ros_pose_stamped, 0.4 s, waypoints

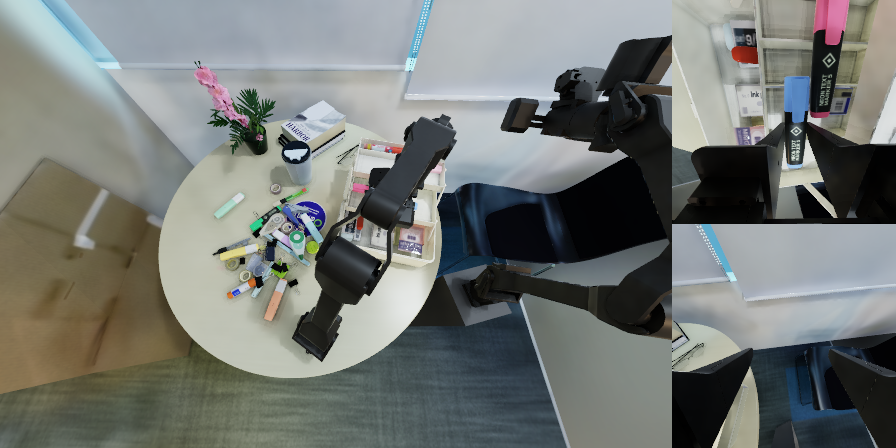R 328 -360 285, 71 -27 -64, -38 -93 -2, 86. L 269 -51 135, 9 -5 -99, 89 -44 11, 21. Camera 12 182 652, 41 -10 -91, -23 -97 1
right_pose: {position: {x: 0.3276, y: -0.3602, z: 0.2851}, orientation: {x: 0.889, y: -0.179, z: 0.416, w: 0.070}}
right_gripper: {position: 0.0860}
left_pose: {position: {x: 0.2690, y: -0.0506, z: 0.1346}, orientation: {x: 0.847, y: 0.529, z: 0.028, w: 0.045}}
left_gripper: {position: 0.0205}

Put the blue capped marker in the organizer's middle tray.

right_pose: {position: {x: 0.3276, y: -0.3604, z: 0.2849}, orientation: {x: 0.887, y: -0.178, z: 0.420, w: 0.070}}
left_pose: {position: {x: 0.2691, y: -0.0505, z: 0.1335}, orientation: {x: 0.846, y: 0.530, z: 0.028, w: 0.044}}
left_gripper: {position: 0.0312}
